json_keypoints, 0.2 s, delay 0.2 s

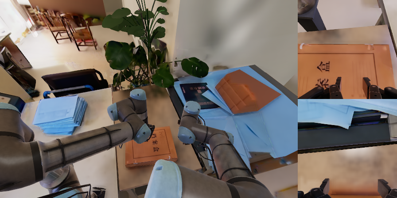R 347 -274 75, 0 0 -100, -100 -10 0, 88. L 309 -23 135, -31 -3 -95, -9 100 0, 43. Camera -54 -67 898, 67 0 -74, -2 -100 -2
{"right": {"points": [347.2, -273.8, 194.9, 400.4, -268.6, 74.8, 293.3, -279.3, 75.1]}, "left": {"points": [345.3, -19.9, 248.9, 305.6, 8.3, 134.9, 311.5, -54.2, 134.6]}}

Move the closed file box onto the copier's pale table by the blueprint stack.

{"right": {"points": [347.3, -274.0, 195.0, 400.4, -268.7, 74.8, 293.4, -279.5, 75.2]}, "left": {"points": [341.6, -17.0, 253.6, 304.0, 11.5, 138.8, 309.9, -51.7, 138.7]}}
